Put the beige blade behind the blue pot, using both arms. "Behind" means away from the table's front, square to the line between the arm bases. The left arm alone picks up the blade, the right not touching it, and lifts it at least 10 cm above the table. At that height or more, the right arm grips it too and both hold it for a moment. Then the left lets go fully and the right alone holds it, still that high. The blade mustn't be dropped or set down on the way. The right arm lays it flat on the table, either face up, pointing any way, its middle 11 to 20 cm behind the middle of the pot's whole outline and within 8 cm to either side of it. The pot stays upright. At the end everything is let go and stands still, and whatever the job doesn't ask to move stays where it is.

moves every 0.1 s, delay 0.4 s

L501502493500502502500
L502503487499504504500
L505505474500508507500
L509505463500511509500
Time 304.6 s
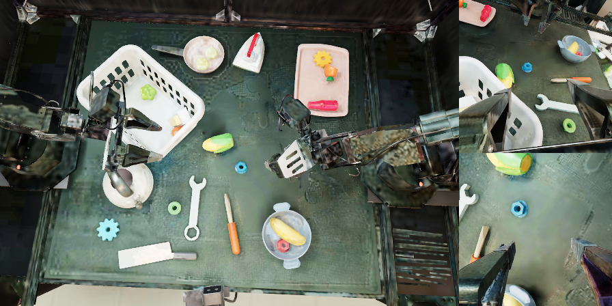C576 R532680291453587516577532556062 L467659294593537494506470405063

L509503460499511509500
L509504459499511510500
L510503458500511510500
L509503460501510510500
L508503459501509511500
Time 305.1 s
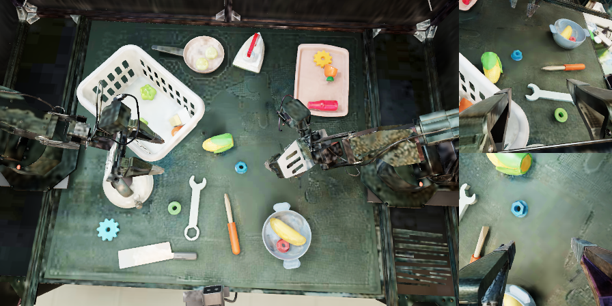C576 R532680291453587516577532556062 L468663286587547487501470405063

L509504459502508512500
L508504461504509510500
L508505461505510510500
L509507460504509512500
L508505465503507511500
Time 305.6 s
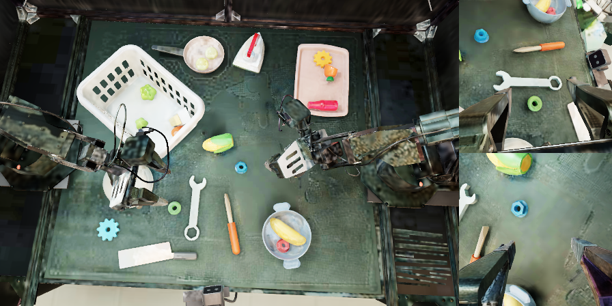C576 R532680291453587516577532556062 L471668269572564474495468405063

L507507465504506513500
L507510463505505515500
L505507471503504511500
L505509472504504512500
L506512472505502515500
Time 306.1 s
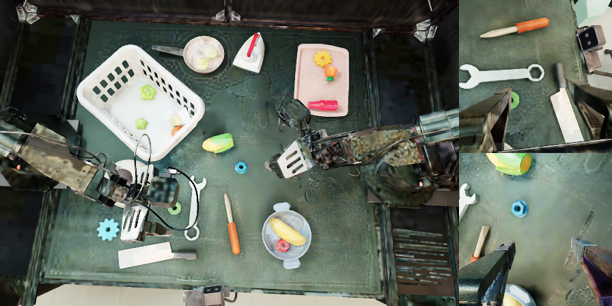C576 R532680291453587516577532556062 L473674255557578473490474404063

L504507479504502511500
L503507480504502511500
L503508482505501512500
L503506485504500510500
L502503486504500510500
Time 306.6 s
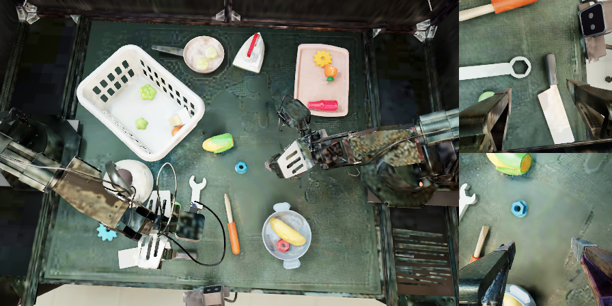C576 R532680291453587516577532556062 L474683244534592479491481402063

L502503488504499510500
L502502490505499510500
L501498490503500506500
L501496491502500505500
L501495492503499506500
